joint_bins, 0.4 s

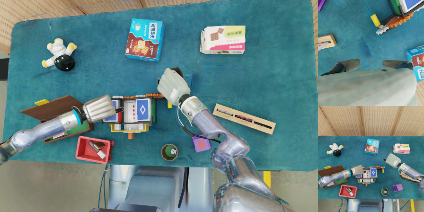R joints 79 -58 -18 -92 -73 46 -18, 481 -175 189, 15 -7 -99, 52 85 2, 43, tips -7 94 120, -20 138 141, -25 92 89, -46 87 89, -60 89 72. L joints -44 -80 -39 -84 33 -11 102, 402 107 101, -28 2 -96, 33 -94 -11, 60, tips 30 88 123, 48 146 135, 43 85 81, 56 87 66, 71 88 55. Camera 342 -253 906, 10 19 -98, 1 -98 -19

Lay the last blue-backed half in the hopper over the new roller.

128 128 128 128 128 128 128 103 128 128 128 128 128 128 128 128 128 128 128 128 128 128 128 130 123 127 133 130 126 131 106 128 128 128 128 128 128 128 128 128 128 128 128 128 128 128
